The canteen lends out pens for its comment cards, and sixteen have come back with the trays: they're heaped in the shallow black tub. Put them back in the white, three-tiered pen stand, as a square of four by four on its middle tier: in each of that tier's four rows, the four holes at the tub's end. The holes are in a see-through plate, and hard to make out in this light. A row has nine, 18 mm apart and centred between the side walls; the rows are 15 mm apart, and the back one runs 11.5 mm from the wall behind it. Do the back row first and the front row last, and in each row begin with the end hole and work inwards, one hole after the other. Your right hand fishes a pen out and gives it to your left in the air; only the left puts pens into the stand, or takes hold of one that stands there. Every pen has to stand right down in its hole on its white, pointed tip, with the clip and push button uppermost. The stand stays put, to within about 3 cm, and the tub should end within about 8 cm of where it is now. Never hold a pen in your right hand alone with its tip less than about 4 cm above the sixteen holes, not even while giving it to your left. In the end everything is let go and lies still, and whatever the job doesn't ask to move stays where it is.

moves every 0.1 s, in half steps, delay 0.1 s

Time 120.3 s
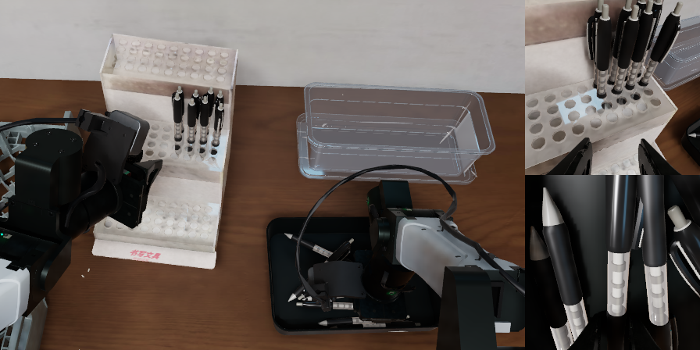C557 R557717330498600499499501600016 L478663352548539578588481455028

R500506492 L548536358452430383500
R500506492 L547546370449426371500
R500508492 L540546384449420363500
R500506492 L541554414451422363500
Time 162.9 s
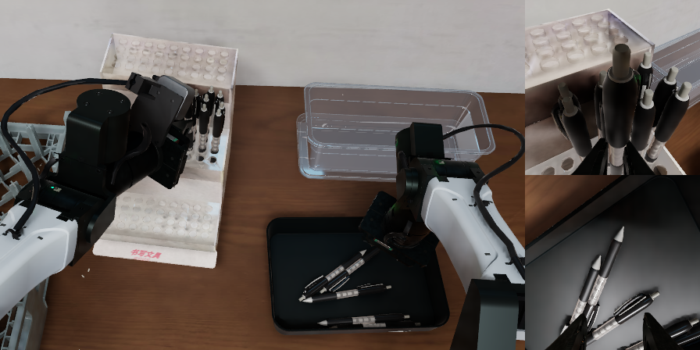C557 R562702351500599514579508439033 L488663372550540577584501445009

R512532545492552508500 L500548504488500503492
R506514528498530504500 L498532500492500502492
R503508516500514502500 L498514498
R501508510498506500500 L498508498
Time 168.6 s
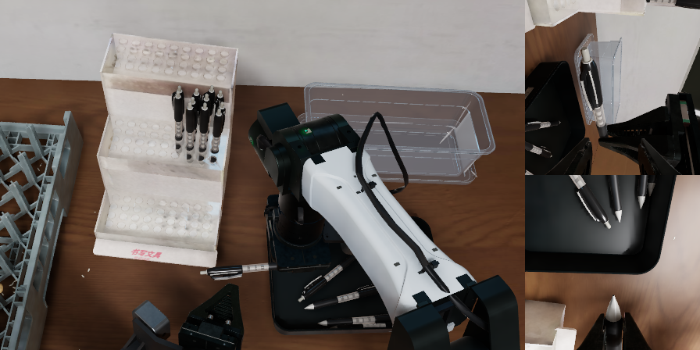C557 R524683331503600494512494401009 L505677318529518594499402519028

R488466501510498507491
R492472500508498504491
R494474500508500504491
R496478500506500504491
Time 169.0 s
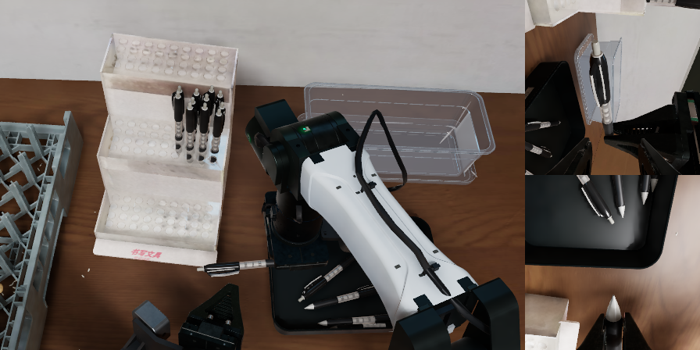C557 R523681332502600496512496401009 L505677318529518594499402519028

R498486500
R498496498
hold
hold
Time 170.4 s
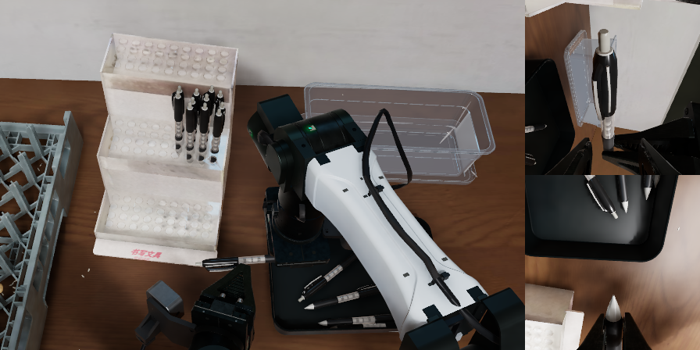C557 R522679332500600498512498401009 L508676325530516594496402518028

L500508504
L503504514
L507504524
L508504528
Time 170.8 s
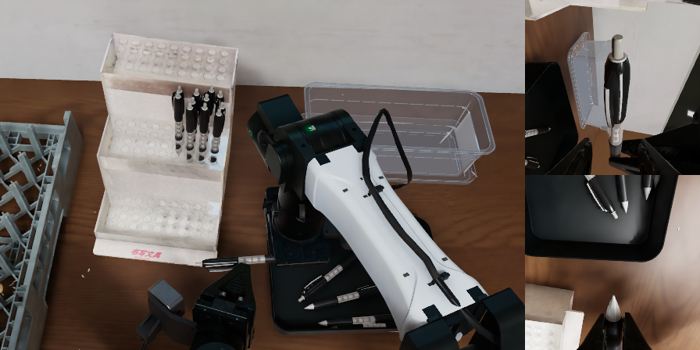C557 R522679332500600498512498401009 L508678326529517594496402519028

L511506525
L507504512
L506502504
hold
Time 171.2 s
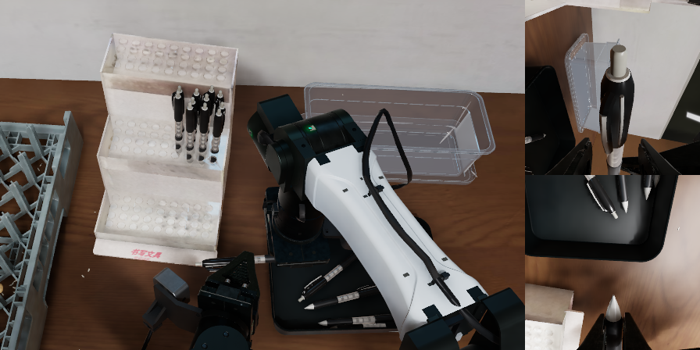C557 R522679332500600498512498401009 L510678330529517594495402519028

hold
L500502500500502502472
L500502500500502502472
L500498500502500500492
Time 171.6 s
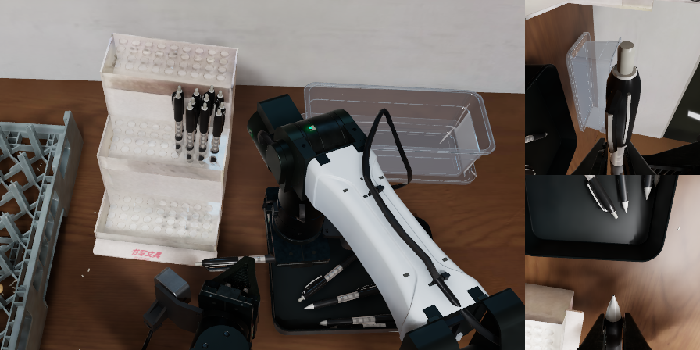C557 R522679332500600498512499401009 L510679330530518594496402520009

L500500500502500500492
L500500500502500500492
hold
hold
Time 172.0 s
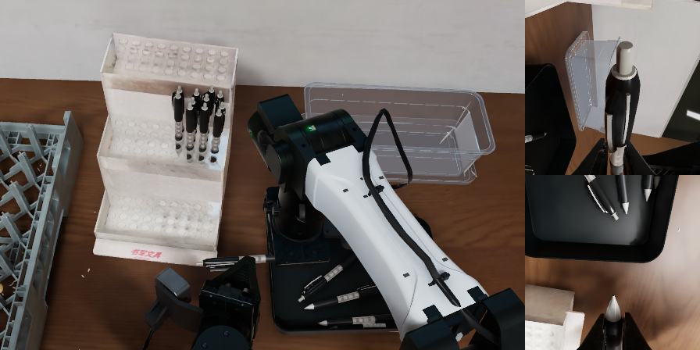C557 R522679332500600499512499401009 L510679330530517594495402519009

R500502500500500500515
R500502500500500500515
R500502500500500500512
L498504500
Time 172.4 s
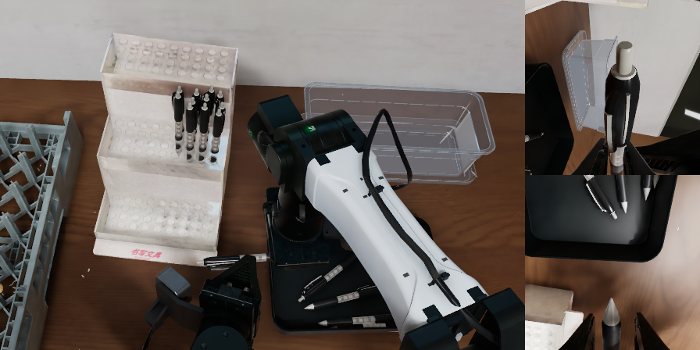C557 R522679332500600498512498401023 L510678330530516594495402518009

L498504500
L498504500
R502484500506498502500 L498504498
R502470498510498505500 L498504498
R518456495522478505500 L486504495
R532444494532458506500 L476502493
R562466495538418496510 L450492495501504516492
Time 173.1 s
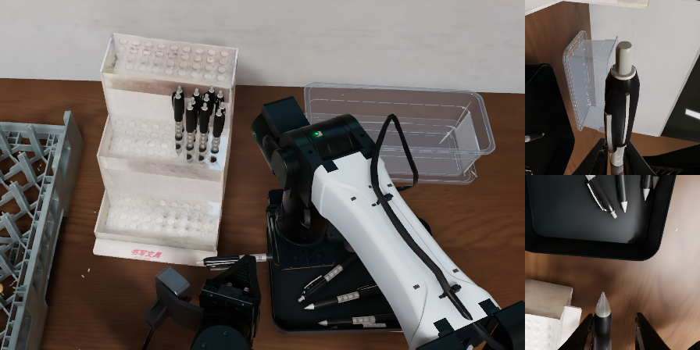C557 R523676330498600503517503402023 L510679330530517594496402519009

R586494499541388486510 L430472502506510530492
R608522496538366468505 L423442520519522559492
R613532492537352454500 L428428530525534585492
R608532494537348444500 L442428535534548608492
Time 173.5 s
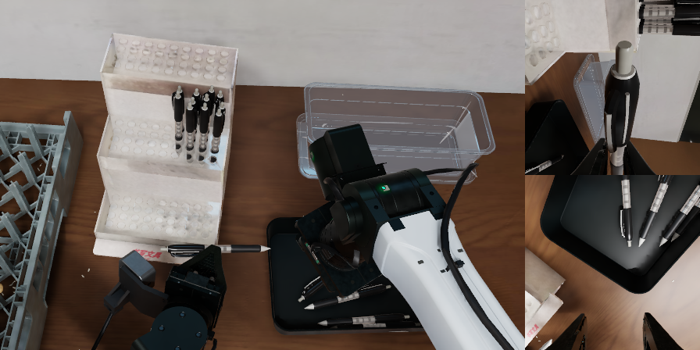C557 R535676329493597523562522425033 L496676333528522593516403518009

R606528494537348436500 L456422536540558618492
R588522495531372442500 L468412540547566623492
R570516496525396447500 L474400543554572621492
R540506500514430465500 L472392543560576619492
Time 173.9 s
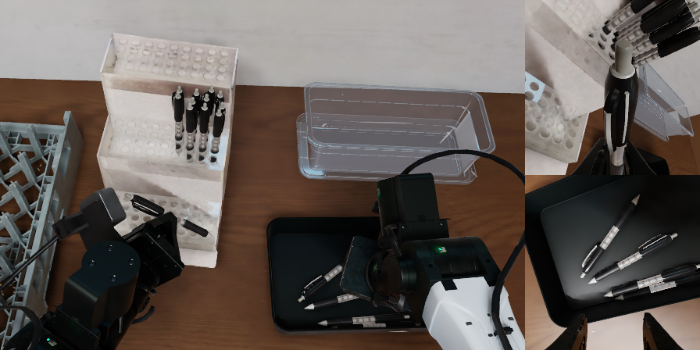C557 R551682327496592539599509489033 L481668343534533588575434496009

R520500501507460478500 L470392544562578619492
R510494507505480488500 L477394555559570601492
R510494507504490494500 L486394565556564583492
R508492506504496496500 L514430575539548556492
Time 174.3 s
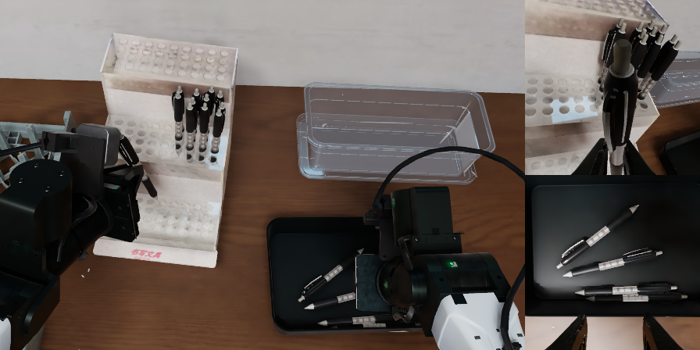C557 R552683326496592539600501506033 L473656352542536583591478463009

R508492506 L532466578526534535492
R508492506 L552496569515522519492
R506494506 L559510561510514509492
R504496504 L552504547508508504492
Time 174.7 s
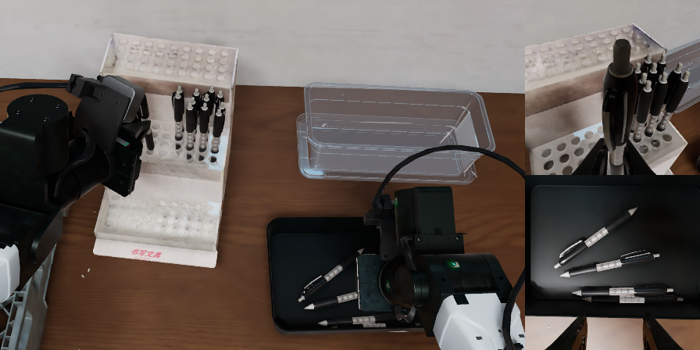C557 R553683327497592540600500508033 L475653365548536580586500448009

R502496504 L546496533506506500492
R502496502 L529484520508502500492
L519476513508500498492
L513476511508500498492
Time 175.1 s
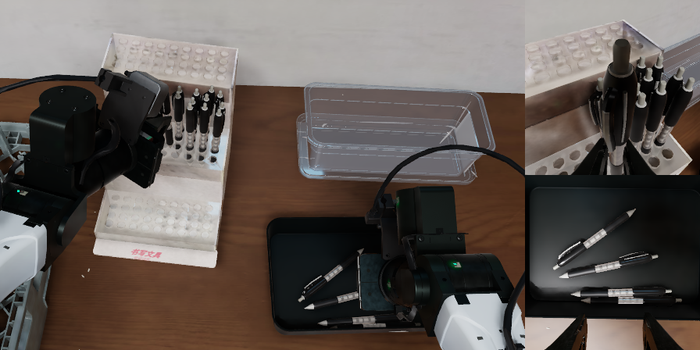C557 R553683327497592540600500508033 L481656369550536578584501446009

L512478509508500498492
L512480509506500498492
L512482507
L510486505
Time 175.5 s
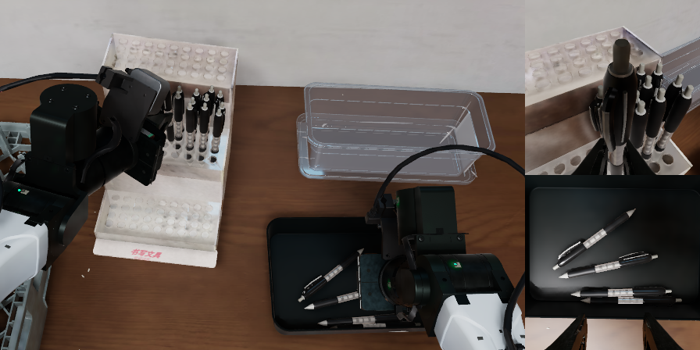C557 R553683327497591540600500507033 L481654370551535579584502446009

L506492502
L504496502
hold
hold
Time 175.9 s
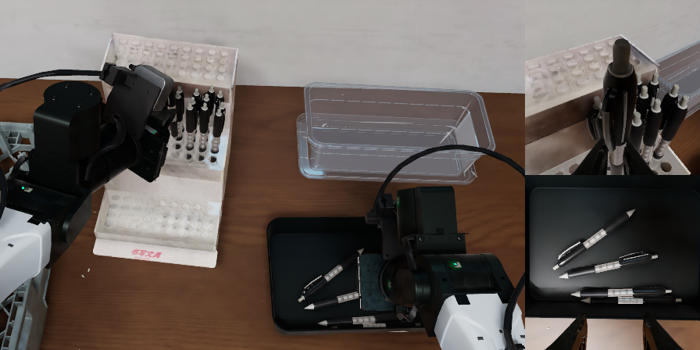C557 R553683327497591540600500507033 L482654370551534579584502445009

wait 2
R499510518496516508500 L500506502
R496524534489532513500 L502514504498500502492
R494560566475566523500 L502530506492500502492
R491594586460594532500 L502544506490500503492
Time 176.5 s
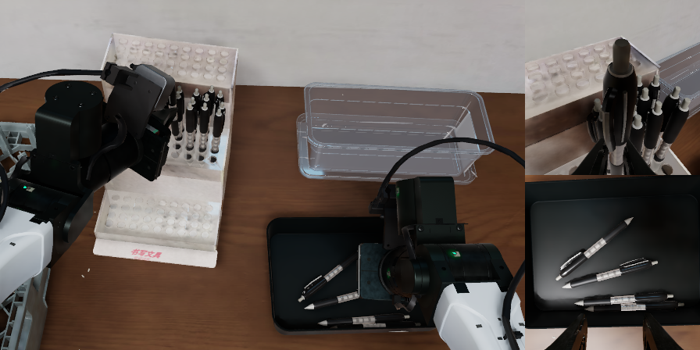C557 R553684333497592538600505495033 L483655371551534579584502446009

R493612594456612534500 L502556506488500503492
R491616590456622530500 L502566506486500503492
R492596566465602522500 L502568506484500503492
R494580546473582515500 L502566504486500503492
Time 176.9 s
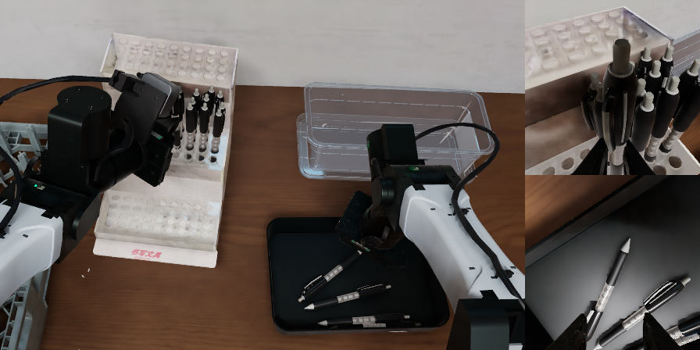C557 R552700350499598518581512442033 L483664373550540577584500445009

R495550516483552509500 L500548502488500503492
R494534502490530505500 L500534500492500502492
R494526492490516503500 L498518498
R494524492490508501500 L498512498
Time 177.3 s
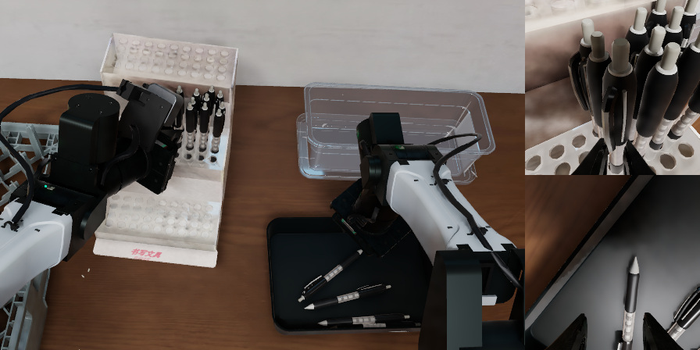C557 R552703353499599514567511426033 L483669373550544575584499445009

R494526492490504501500 L498510498
R497530488490502501500 L498508498
R497526488492500500500 L498508498
R497516490494500500500 L498508498
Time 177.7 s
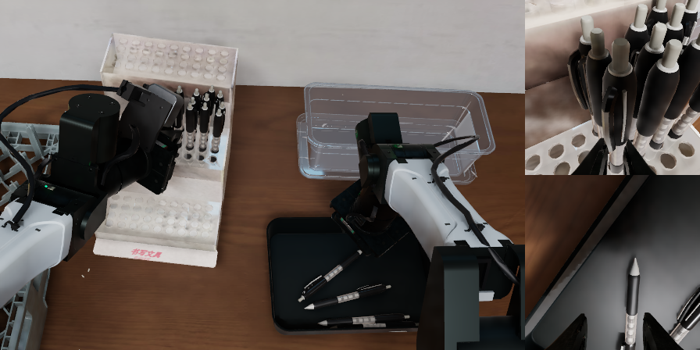C557 R552705353499599513565510425033 L483669373550544575584499445009

R498510492 L498508498
R498510492 L498508498
R498506494 L498508498
R498504494 L498508498
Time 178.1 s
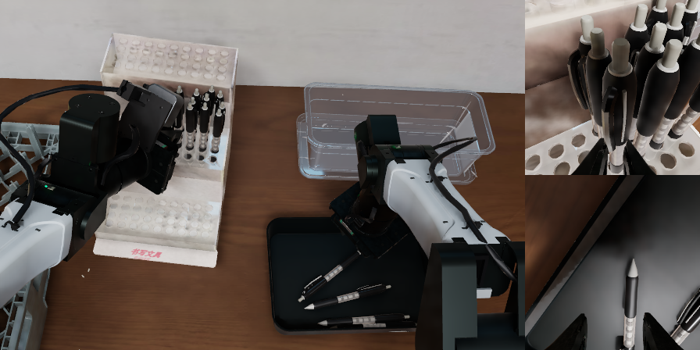C557 R552706353499599511565509424033 L483669373550544575584499445009

R498504494 L498508498
R498504496 L498508498
R498504496 L498508498
R498504496 L498506498
R498504496 L498506498
R498502496 L498506498
L498506498
L498506498
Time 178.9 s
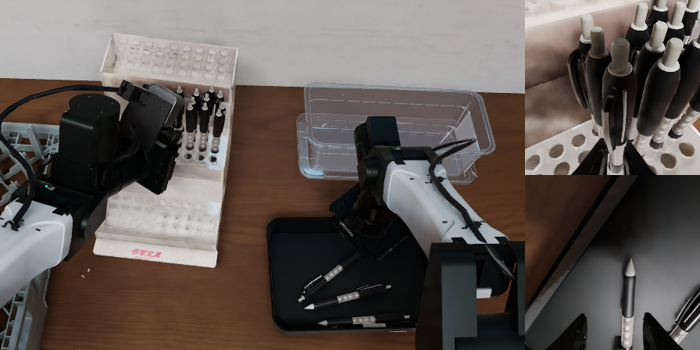C557 R552706352499599511565509424033 L483670373550544575584499445009

L498506498
L498506498
L498506498
L498504498
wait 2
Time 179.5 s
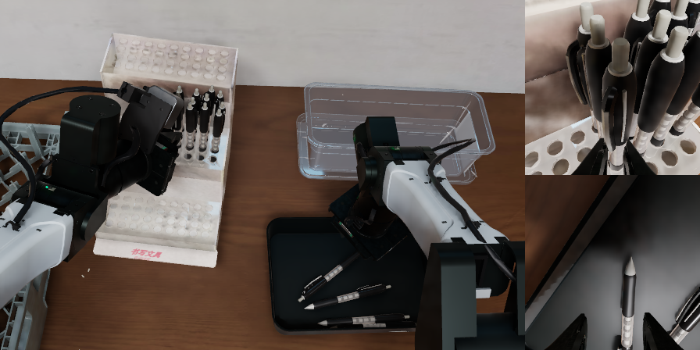C557 R552706352499599511565508424033 L483670373549545575584499446009

hold
R500508498498500500491 L500498500500500500514
R500518496494500500491 L500498500500500500506
R501538490488500499495
R501556486484500499500
R501554486484500499500 L496496494
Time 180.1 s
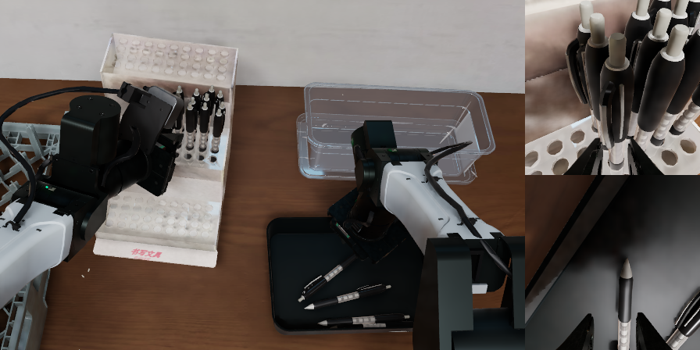C557 R552711350500600505565504424024 L483671373549545575584498446015

R501548488486500499500 L491494487
R500532492492500500500 L476482465
R500520496 L465458444
R500510500 L458430418505494488513
